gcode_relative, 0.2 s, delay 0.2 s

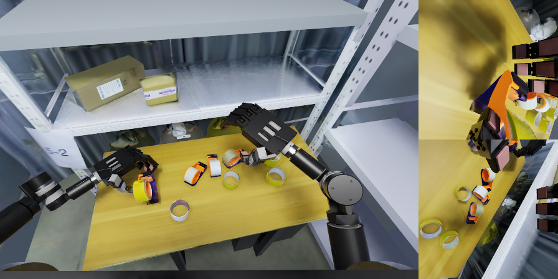R 583 -129 372, -1 91 -42, 100 -1 -5, 95, tips -33 88 164, 16 190 211, 12 214 185, 12 233 155. L 581 293 137, -25 -93 -27, -93 15 33, 54, tips -40 -88 164, 2 -168 176, -30 -186 151, -32 -187 111. Base. Camera 113 -3 932, 67 -1 -75, 0 -100 1

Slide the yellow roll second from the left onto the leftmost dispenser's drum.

T1 G91 G1 X0.0 Y0.0 Z0.0 A0.0 B0.0 C0.0 S95.0
T2 G91 G1 X0.2 Y-0.9 Z-10.9 A1.2 B-0.1 C0.0 S53.0
